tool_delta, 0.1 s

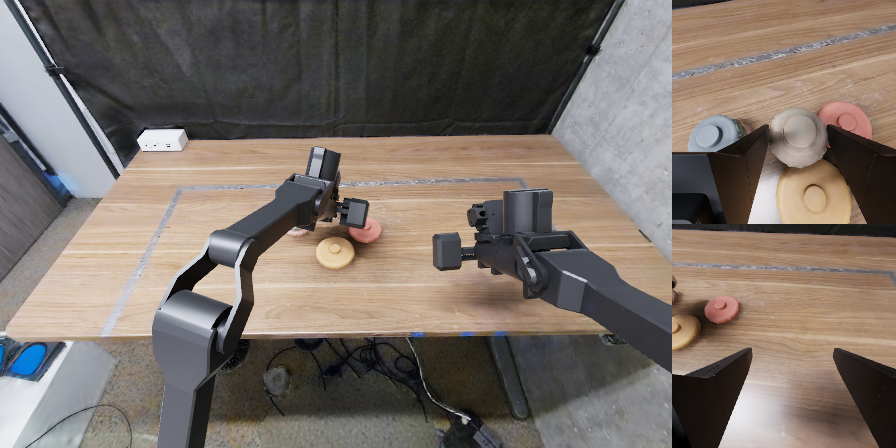R 252 480 405, -8 64 76, 100 1 10, 75. L -18 527 550, 16 72 68, 97 2 -25, 48. Camera 622, -1 72 69, 100 1 0

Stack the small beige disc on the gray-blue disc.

R500500500500500500499 L485461490506500493490
